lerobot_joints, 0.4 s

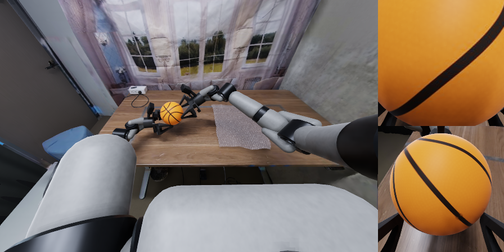R joints -40 20 -37 -89 12 20 -72, 540 94 153, -18 82 -55, 98 21 0, 89. L joints 0 44 -2 -100 37 -3 -74, 523 158 104, 22 -97 -9, -98 -22 2, 89. Torso joints 657. Base. Camera 66 60 523, 70 -1 -71, -1 -100 0
{"right_j1.pos": -40.1, "right_j2.pos": 19.7, "right_j3.pos": -37.2, "right_j4.pos": -88.8, "right_j5.pos": 12.0, "right_j6.pos": 19.9, "right_j7.pos": -71.6, "right_grip.pos": 99, "left_j1.pos": -0.2, "left_j2.pos": 44.2, "left_j3.pos": -1.6, "left_j4.pos": -99.8, "left_j5.pos": 36.7, "left_j6.pos": -3.1, "left_j7.pos": -73.8, "left_grip.pos": 99, "t1.pos": 657.2, "forward.pos": 0.0, "left.pos": 0.0, "turn_left.pos": 0.0}

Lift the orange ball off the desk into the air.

{"right_j1.pos": -44.7, "right_j2.pos": 22.7, "right_j3.pos": -36.1, "right_j4.pos": -94.9, "right_j5.pos": 16.0, "right_j6.pos": 26.9, "right_j7.pos": -71.8, "right_grip.pos": 99, "left_j1.pos": 1.3, "left_j2.pos": 37.1, "left_j3.pos": -1.0, "left_j4.pos": -99.0, "left_j5.pos": 45.0, "left_j6.pos": -6.1, "left_j7.pos": -76.3, "left_grip.pos": 99, "t1.pos": 657.2, "forward.pos": 0.0, "left.pos": 0.0, "turn_left.pos": 0.0}
